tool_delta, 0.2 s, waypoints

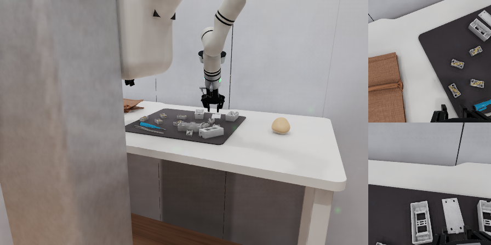R 116 245 1044, 12 81 57, 98 0 -20, 31. L -213 138 1044, 20 97 17, 65 0 -76, 27. Camera 295, 0 28 96, 100 0 0

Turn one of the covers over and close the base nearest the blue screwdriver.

R486500486498495502499 L500500500500500500501
